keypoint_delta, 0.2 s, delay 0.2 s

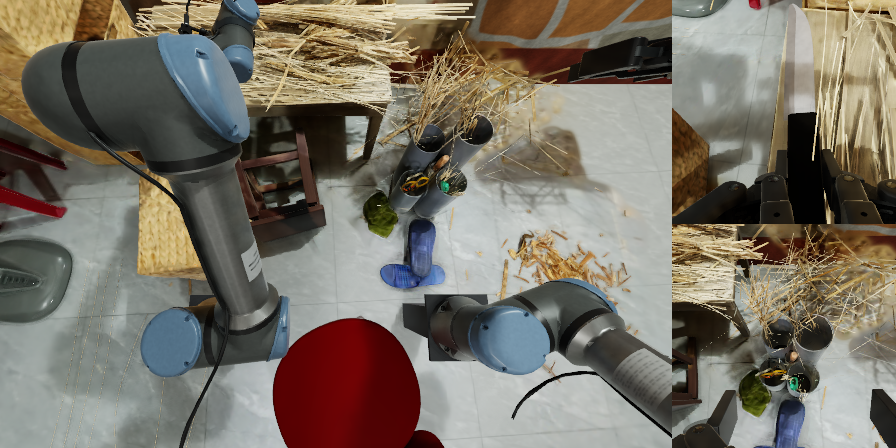R 371 324 295, -2 86 51, 100 2 2, 88. L -409 732 604, -66 74 -10, -15 0 99, 24. Camera 1183, 1 97 24, 100 -1 0

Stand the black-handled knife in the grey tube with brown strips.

L500472500504500477496500525
